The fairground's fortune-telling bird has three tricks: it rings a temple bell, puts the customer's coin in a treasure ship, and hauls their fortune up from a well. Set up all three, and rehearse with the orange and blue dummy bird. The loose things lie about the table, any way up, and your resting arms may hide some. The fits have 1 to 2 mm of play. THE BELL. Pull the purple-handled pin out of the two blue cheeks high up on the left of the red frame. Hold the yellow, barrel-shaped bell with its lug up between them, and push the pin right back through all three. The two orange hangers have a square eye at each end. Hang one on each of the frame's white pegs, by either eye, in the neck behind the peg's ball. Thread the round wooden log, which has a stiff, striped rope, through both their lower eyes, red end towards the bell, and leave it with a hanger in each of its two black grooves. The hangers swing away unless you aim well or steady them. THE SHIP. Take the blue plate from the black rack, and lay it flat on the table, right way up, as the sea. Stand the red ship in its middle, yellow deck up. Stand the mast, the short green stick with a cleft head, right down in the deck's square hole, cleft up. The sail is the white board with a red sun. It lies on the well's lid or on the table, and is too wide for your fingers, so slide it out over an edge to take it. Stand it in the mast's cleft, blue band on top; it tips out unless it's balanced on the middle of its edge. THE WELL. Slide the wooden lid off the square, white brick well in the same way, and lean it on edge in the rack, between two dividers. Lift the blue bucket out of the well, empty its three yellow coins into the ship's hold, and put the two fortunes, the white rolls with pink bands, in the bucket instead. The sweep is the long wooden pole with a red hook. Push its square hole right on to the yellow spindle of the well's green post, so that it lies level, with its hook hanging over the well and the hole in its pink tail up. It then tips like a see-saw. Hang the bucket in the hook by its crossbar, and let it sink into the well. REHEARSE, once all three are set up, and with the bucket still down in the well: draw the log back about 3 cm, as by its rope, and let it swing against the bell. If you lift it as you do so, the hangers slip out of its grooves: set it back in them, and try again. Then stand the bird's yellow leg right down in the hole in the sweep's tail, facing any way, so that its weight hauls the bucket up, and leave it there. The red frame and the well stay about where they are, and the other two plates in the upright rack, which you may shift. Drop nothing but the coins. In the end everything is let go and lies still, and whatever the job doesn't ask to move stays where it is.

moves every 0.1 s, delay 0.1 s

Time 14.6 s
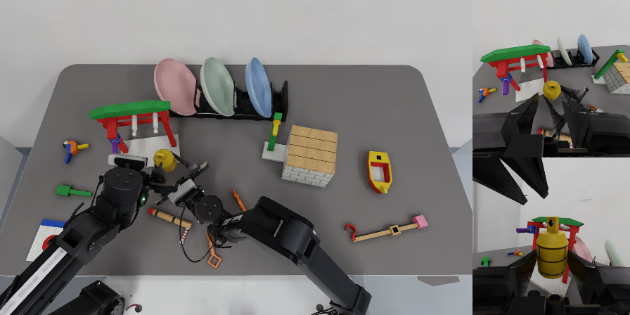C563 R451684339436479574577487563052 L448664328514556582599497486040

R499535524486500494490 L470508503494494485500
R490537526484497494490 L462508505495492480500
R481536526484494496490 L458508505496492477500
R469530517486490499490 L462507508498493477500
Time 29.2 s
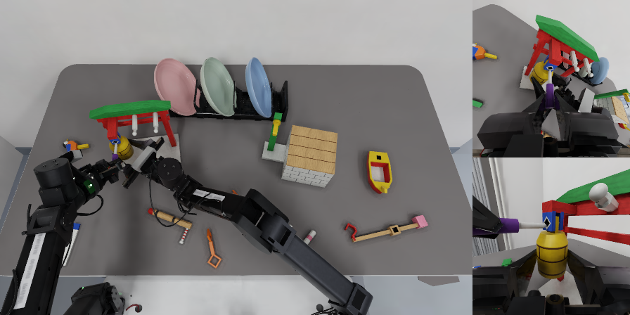C563 R418690351414493550550500587052 L421678335524559578585449513015

L499499504
L499499506499500500490
L500500500
L500500500
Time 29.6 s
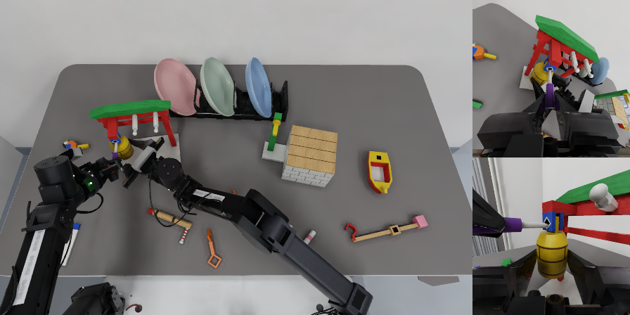C563 R418690352414493550550500586052 L421678336524559577585449513015

hold
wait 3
L500501498
L501501497
L501501496
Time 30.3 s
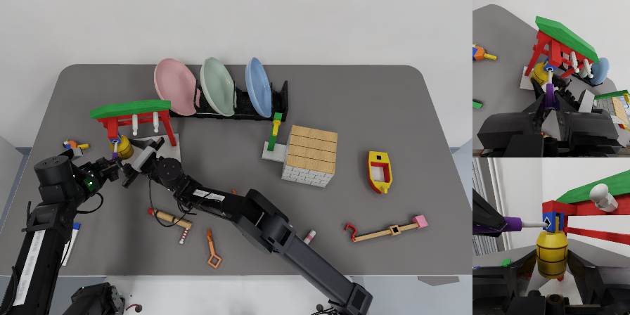C563 R418690352414493550551500586052 L421677335524559577585449513015

L501502495
L501502496
L501502497
L500502498
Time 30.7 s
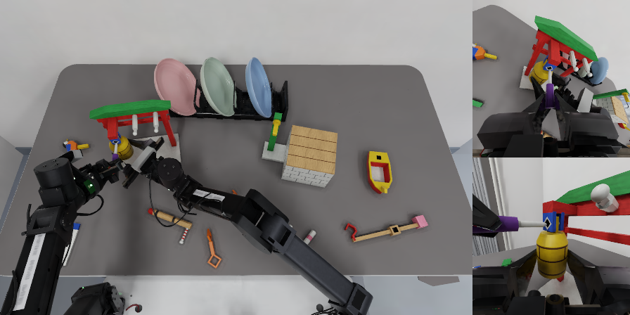C563 R418690351414493550550500587052 L422677334524558578585449513015

L500502499
L500502499
L500502499
hold
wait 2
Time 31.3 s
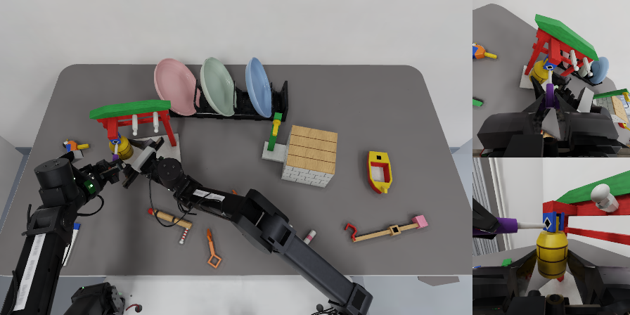C563 R418690351414493550550500587052 L422678334524559577585449513015

R501501501 L501500500
R501501501 L501500501
R501502502499499500490 L500500502
R502502502 L500499503
R502502502 L500498503
R502502502 L500497502
R502502503 L500497502
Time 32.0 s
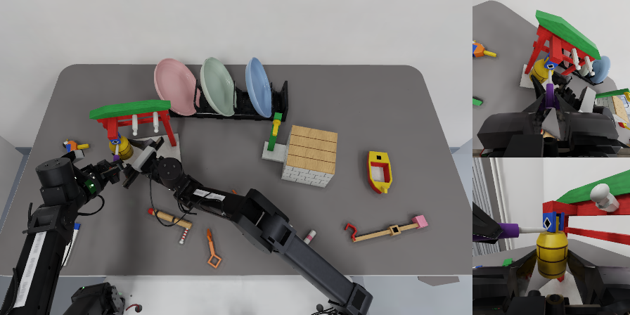C563 R418690351413493549549500587052 L422679334524560576585449514015

R502502503 L500497502
R502502503 L499497502
R502502503 L499497501
R502502503 L500498501
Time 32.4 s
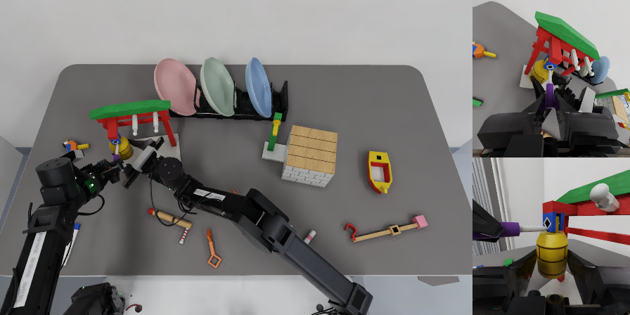C563 R418690351413492548548501588052 L422678335524559577585449513015

R502502503
R502502502
R502501502
R501501502
R501500502
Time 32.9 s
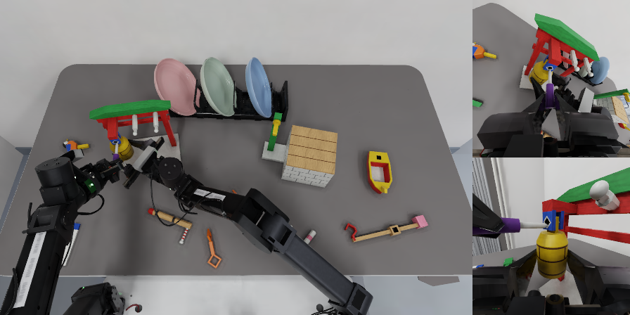C563 R418690351413493548548501588052 L422678335524559577585449513015

R501500502
R501500502
R501500502
R501500502
R501500502
R501500502
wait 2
L500500501
hold
L499499503
L499499504500499500490
L499499506
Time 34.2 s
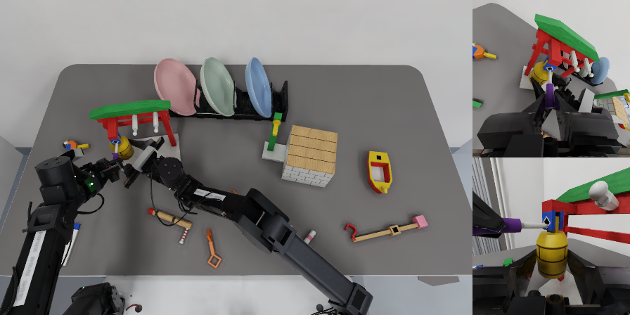C563 R418690351413493549549501587052 L422678335524559577585449513015

L500500500
L500500500
R499500498
hold
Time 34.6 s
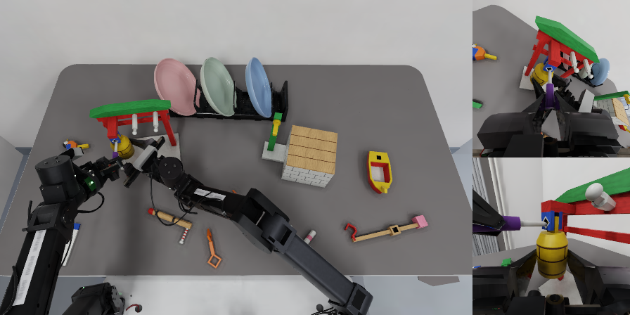C563 R418690352413493550550501587052 L422677336523559578585449514015

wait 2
L500502498
L500502497499501500490
L500501496
L501501495499502500490
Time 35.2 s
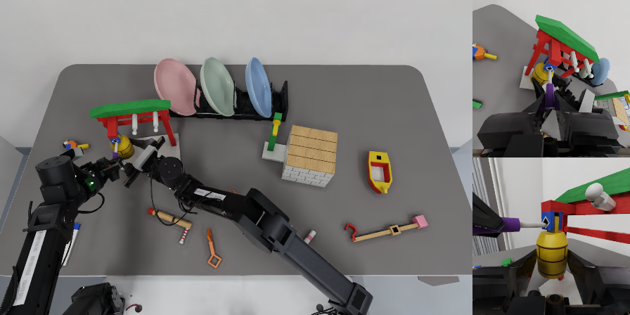C563 R418690352413493549550501587052 L422678335523559577585449514015

L501501496
L501501498
L501501498
L501501498
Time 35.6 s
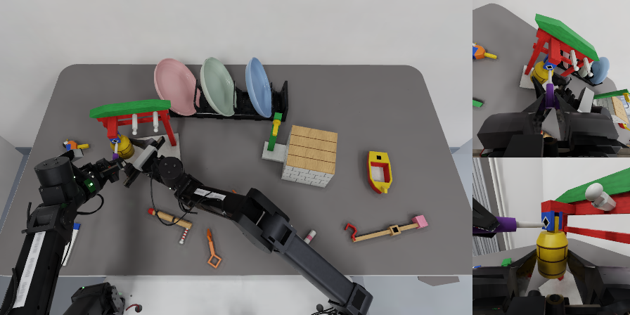C563 R418690352413493549549501587052 L422678335524559577585449513015

hold
hold
hold
hold
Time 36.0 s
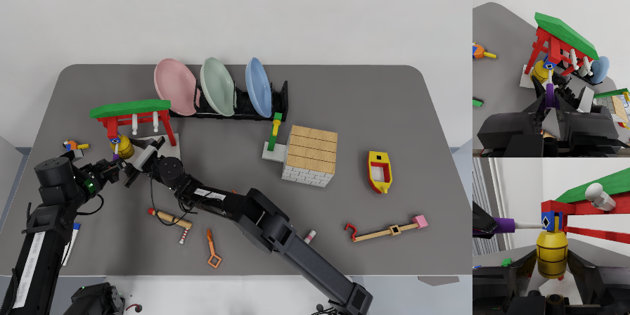C563 R418690352413493549549501587052 L422678334524560577585449513015

hold
R499500499 L499500501501500500490
R498500500 L499500501502499500490
R498500500 L499499502504498500490
R497500500501501500490 L498498503505497500490
R498500500 L497499503504497500490
L498499503504498500490
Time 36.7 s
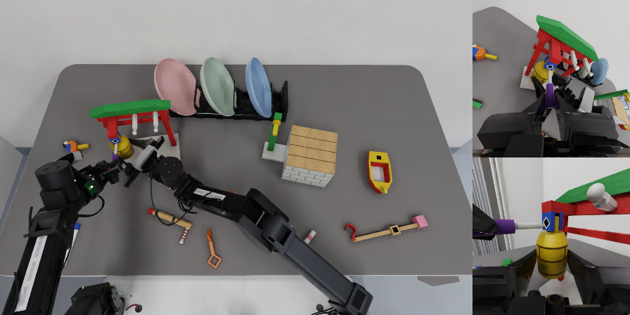C563 R418690352413493549549501587052 L421678334523557579585449512015

L499499502502498500490
L499499502
L499499501
L499499501
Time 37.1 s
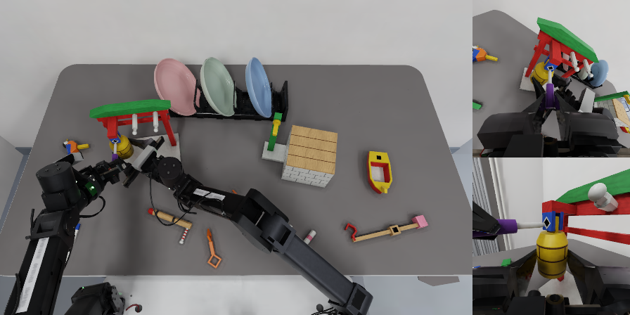C563 R418690352413492550550500587052 L421678335522555580585449513015

hold
hold
hold
hold
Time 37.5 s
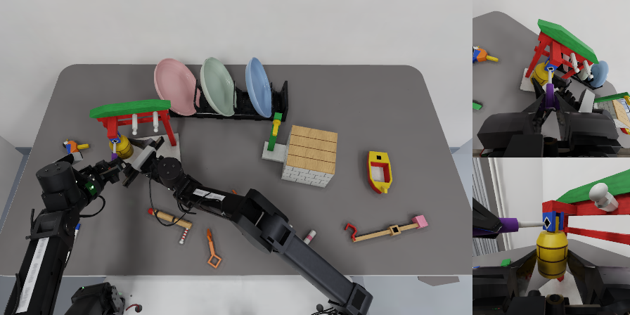C563 R418690352414492550550500587052 L421678335521555581585449513015

L499499501
hold
L500498502
L500497503
L499498504
L499499505
L500499504
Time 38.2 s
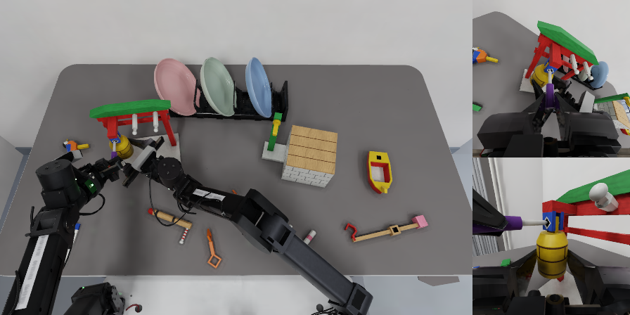C563 R418690352414492550550500587052 L421678336521555581585449513015

L500498504
L500498503
hold
hold
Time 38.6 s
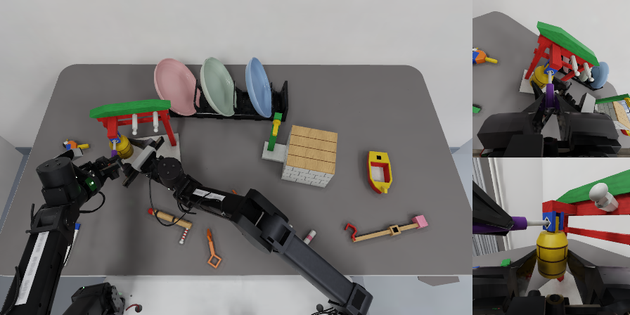C563 R418690352414492550550500587052 L421678337521555581585448513015

hold
L499499502
L499499504
L499499506
L499499508
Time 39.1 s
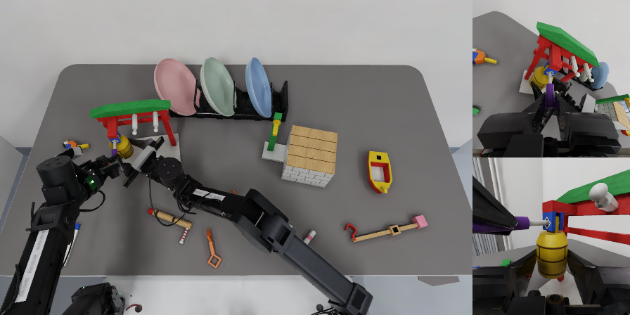C563 R418690352414492550550500587052 L421678338521555581585448513015

L499499505
L499499505
L499500506
L499499508
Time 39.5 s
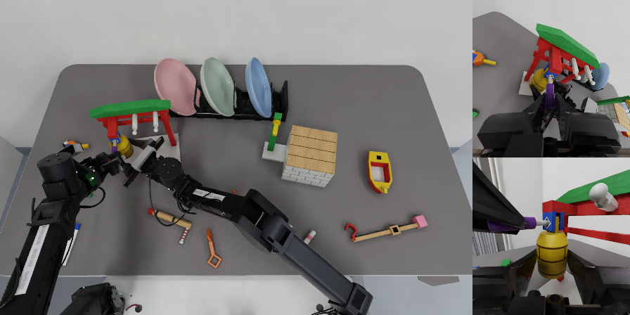C563 R418690352414492550550500587052 L420678340521555580585448513015

L499499508
L499500505
L499500505
L499500507
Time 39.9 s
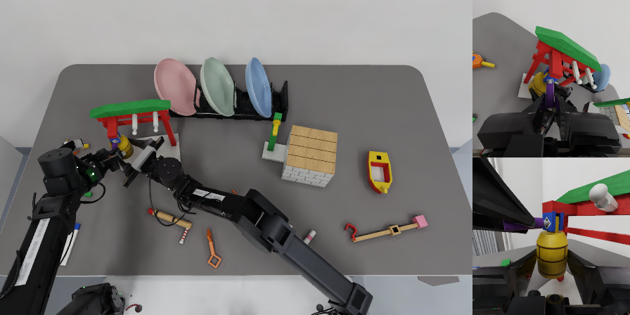C563 R418690352414492550550500586052 L420678343521555581585448513015

L499500507
L499500506
L499500503
hold
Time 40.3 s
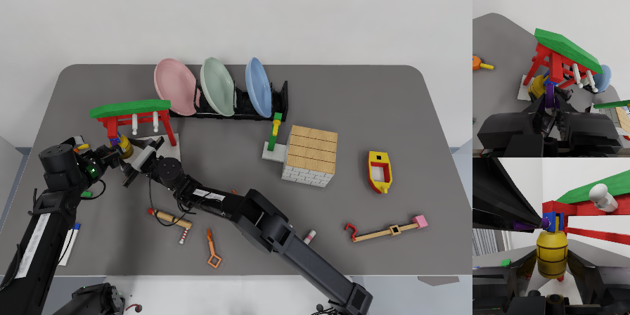C563 R418690352414492550550500586052 L420678345521555581585448513015

hold
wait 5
R500500500500499500522 L500499501501500501522
R500500500500499500522 L500499501501500501522
R500500501500500500518 L500500501500500500517
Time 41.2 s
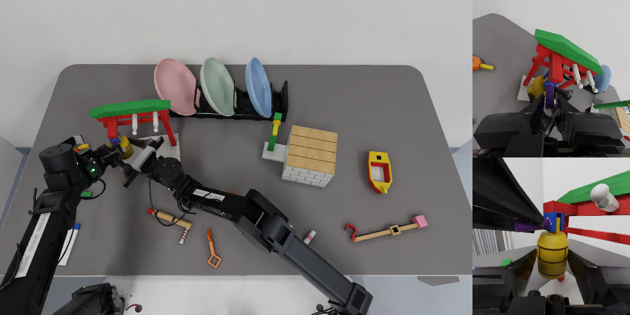C563 R417690351413492548549500587063 L419677345521555581585449513026

R504501506 L500502498
R505502507499503500500 L501503498
R504502506 L501502498
R503502504 L501502498
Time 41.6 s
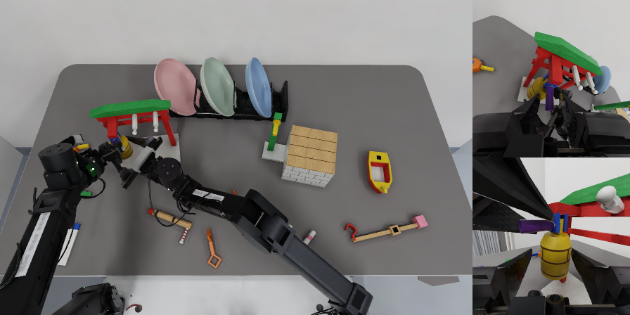C563 R417689351413492548548500587073 L419677346521555581585449513036

R505502499 L500499495
R509503495 L498495491
R513498493 L496493487
R515491492 L496493485
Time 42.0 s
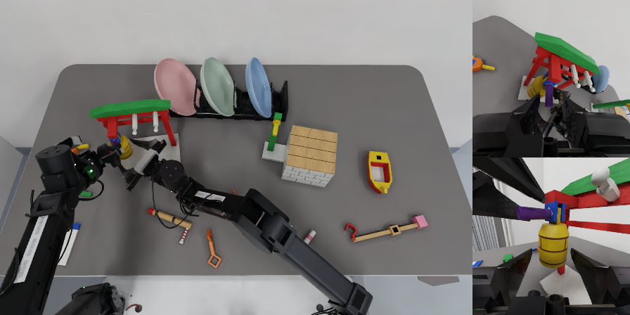C563 R420693350413495549549500587073 L419676343521554581585449512036

R514489493 L497493486
R511492494 L497495489
R506493497 L498497494
R505493497 L499497495
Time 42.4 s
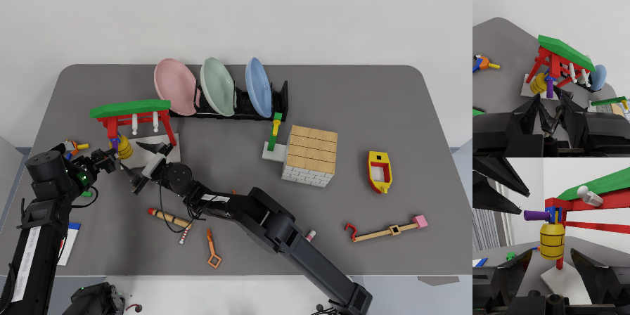C563 R424692348413494549549500587073 L418673339521555581585449513036

R506494497 L499496495
R507493496 L498495494
R507493496 L498495494
R507493497 L498496493
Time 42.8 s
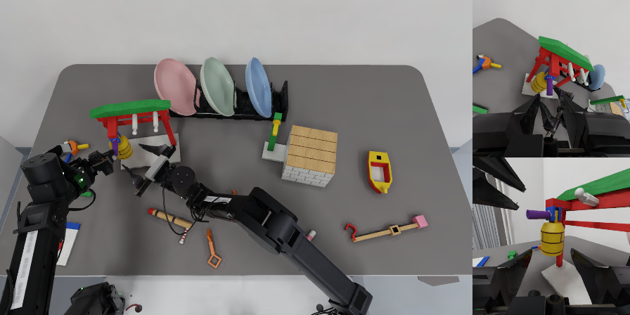C563 R427693346413494549549500587073 L418671337521555581585449513036

R506493498 L499497495
R503493499 L499498498
R501493500
R500493500
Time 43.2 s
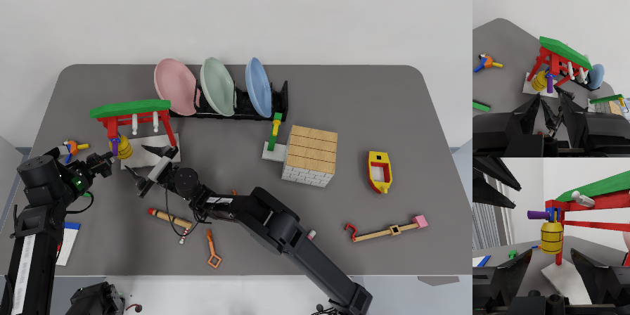C563 R428693346413494550550500587073 L417671335521555581585449513036

R500493500
R500493500
R500494500
R500497500
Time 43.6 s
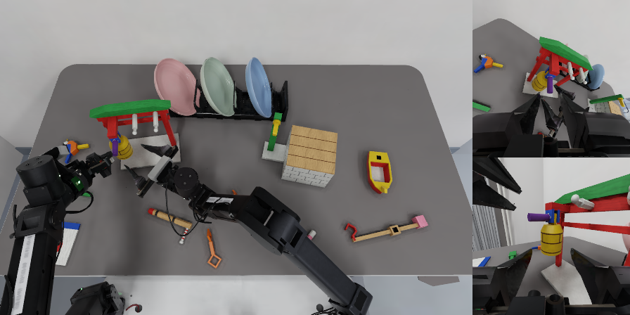C563 R428692346413493549550500587073 L417671335521555581585449513036

hold
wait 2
R508497495499502499500 L505502496500504504500
R517495491498504499500 L510503492501508507500
R530491487497508499500 L517507487501514512500
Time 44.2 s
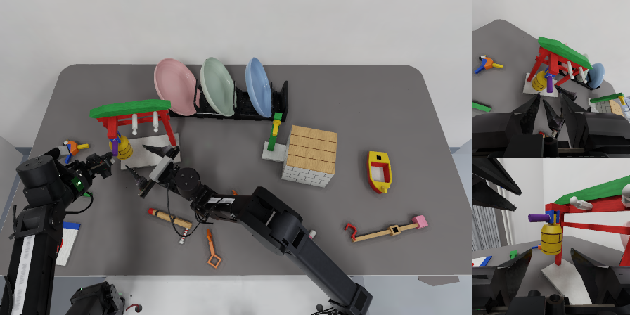C563 R430691344414494550550500586073 L418670334522555581587451510036

R540491484496510498500 L522511482500518515500
R549492484496511498500 L525513479501522518500
R555493485497512498500 L525514477502524520500
R558496488497512498500 L525514477502525521500
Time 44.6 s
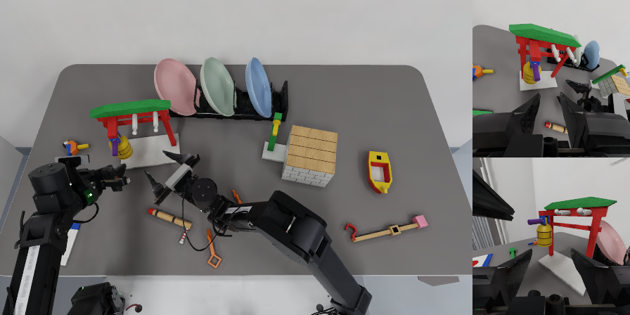C563 R447688338420500560560503580073 L427673328530559575594469487036

R560497490497512498500 L523513478503525521500
R561497492496512498500 L521513479503525521500
R560496491496512498500 L520513480504525521500
R559494489496512498500 L519512481504524521500
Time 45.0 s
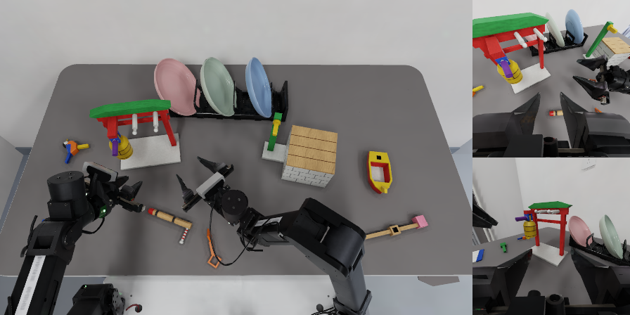C563 R470686334430506571572504570073 L437676321538565566589494455036

R558494487495512498500 L518512482505524521500
R557493484494513498500 L517512483505525521500
R557494481493513498500 L517512483505525520500
R557494478493513497500 L517512483505525520500
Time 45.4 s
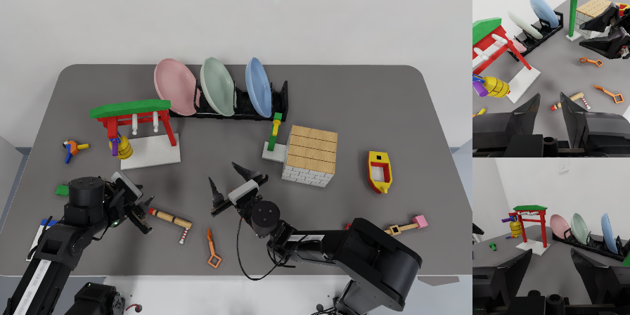C563 R493682329442511581582506557073 L446680315540572557568519429036

R557496478492513497500 L517512484505525520500
R557498479492513496500 L516512484504525519500
R558501480492513495500 L516512484504525519500
R560504483493514494500 L517513483504526518500
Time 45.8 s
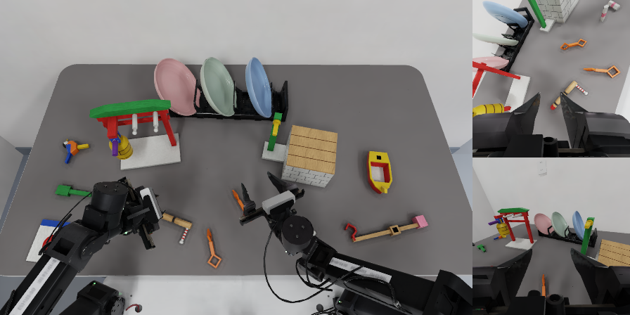C563 R515676321456517588590509543073 L454684309539579548533536413036

R562506485493514494500 L517513483504526518500
R563506488492513494500 L517513483504526518500
R562505489492512494500 L517514483504526517500
R559505487492511494500 L516515482504527517500
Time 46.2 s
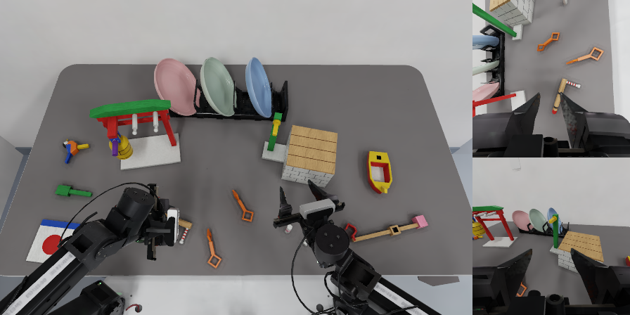C563 R539675317474525593597507525073 L462688303535585538492543410036

R557501485493510495500 L516514482504527517500
R552499483494509496500 L516514483504527517500
R545499481494507497500 L516514484504527516500
R532499482496505497500 L516515484504527516500
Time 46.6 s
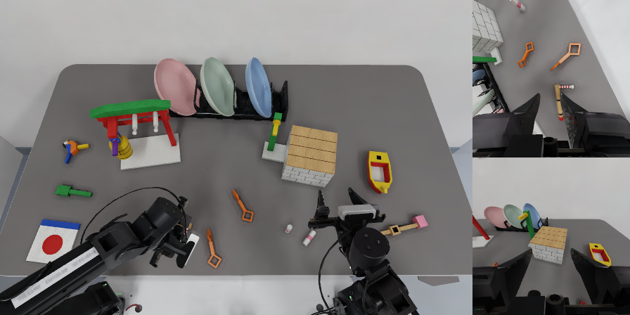C563 R562674312491532594600505507073 L470694296529591531452541423036

R522498484497503498500 L516515483504528516500
R510499491 L515515483504528516500
R501499496 L515515483504528516500
R498499498 L513514484503526515500
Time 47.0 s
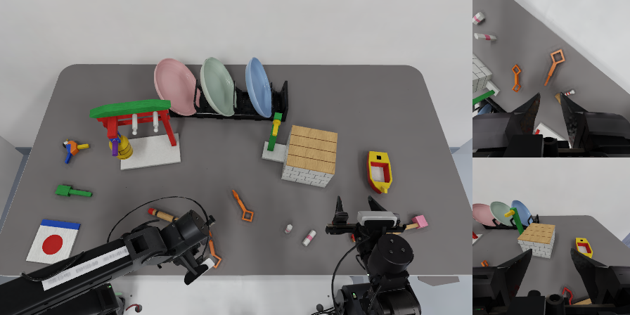C563 R570674308497536593600504502073 L478700289520594526420531449036

R499498499 L512513484503524514500
R499498499 L508511487503519511500
R499497499 L504509490502514509500
R500498499 L500505495501507506500
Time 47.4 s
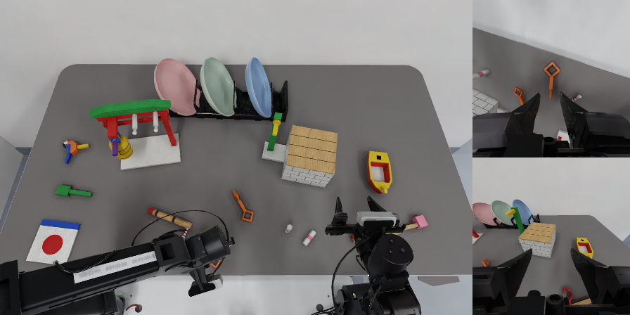C563 R570674308496536593600503503073 L484704284513596525405519476036

L497503497500503503500
L496502498
L496502498
L496503498
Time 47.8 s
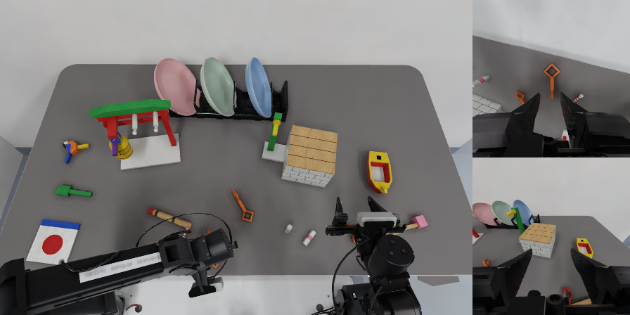C563 R570674308496535593600503503073 L485705284512596525404518480036

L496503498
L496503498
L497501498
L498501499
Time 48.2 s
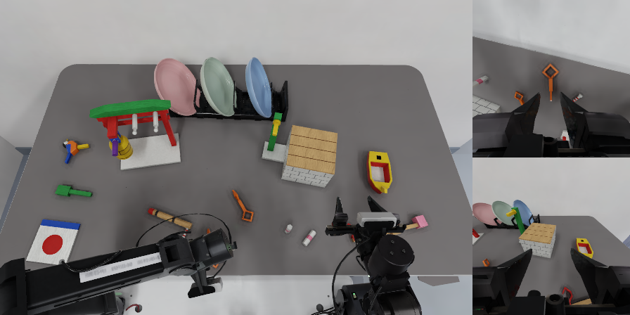C563 R570674308496535594600503503073 L484705283511596525403516480036

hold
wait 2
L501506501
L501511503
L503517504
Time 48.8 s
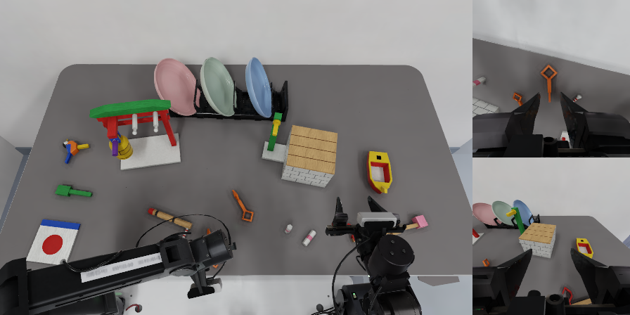C563 R570674308496535594600503503073 L483707283510596524403515480036

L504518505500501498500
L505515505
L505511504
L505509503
